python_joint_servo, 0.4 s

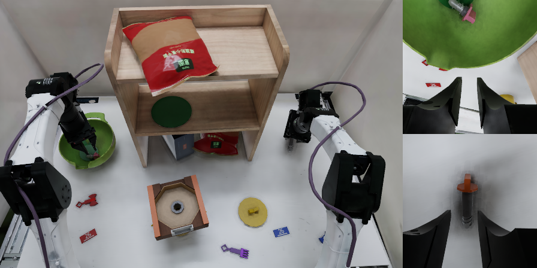R joints -4 131 107 -37 6 12, 526 -352 42, 48 -14 -87, -30 -95 -1, 36. L joints 8 131 133 -88 -1 -25, 418 355 136, 6 4 -100, 55 -83 0, 20. Camera 0 11 831, 56 -2 -83, -1 -100 2
right.servo_j([-0.074, 2.281, 1.863, -0.647, 0.104, 0.211])
right.gripper.move(0.036)
left.servo_j([0.134, 2.289, 2.315, -1.529, -0.026, -0.437])
left.gripper.move(0.020)

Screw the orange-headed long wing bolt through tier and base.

right.servo_j([-0.075, 2.323, 1.843, -0.616, 0.114, 0.206])
left.gripper.move(0.021)
